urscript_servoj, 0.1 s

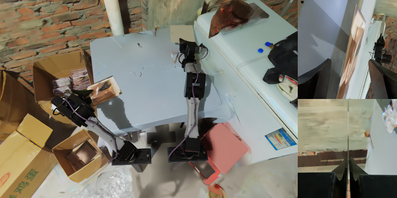R joints -8 161 128 29 -4 90, 747 -207 807, 99 -7 -7, -7 1 -100, 2. L joints 53 143 89 -6 69 -33, 406 413 701, 85 -42 -31, 28 -11 95, 58. Camera -160 48 1639, 48 -1 -88, -5 -100 -2
servoj([-0.1364, 2.8033, 2.2330, 0.4999, -0.0663, 1.5654]) # right
rq_move(250) # right
servoj([0.9307, 2.4904, 1.5475, -0.1097, 1.2099, -0.5703]) # left
rq_move(86) # left

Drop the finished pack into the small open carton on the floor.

servoj([-0.1364, 2.8033, 2.2331, 0.4995, -0.0652, 1.5655]) # right
rq_move(255) # right
rq_move(90) # left
